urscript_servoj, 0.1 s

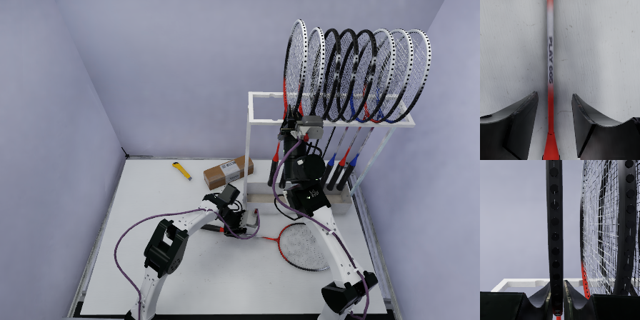R joints 29 100 122 12 24 -13, 457 -140 626, 84 1 54, 3 -100 -3, 7. L joints -34 129 100 -44 36 62, 364 -17 34, -11 -64 -76, -99 17 0, 38. Camera -124 -2 1129, 62 0 -78, 2 -100 2
servoj([0.5032, 1.7525, 2.1282, 0.2149, 0.4148, -0.2278]) # right
rq_move(236) # right
servoj([-0.5886, 2.2532, 1.7384, -0.7705, 0.6348, 1.0887]) # left
rq_move(152) # left

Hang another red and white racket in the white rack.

servoj([0.5008, 1.7362, 2.1127, 0.1753, 0.4145, -0.2233]) # right
rq_move(255) # right
servoj([-0.5912, 2.2873, 1.7649, -0.7617, 0.6471, 1.0922]) # left
rq_move(154) # left
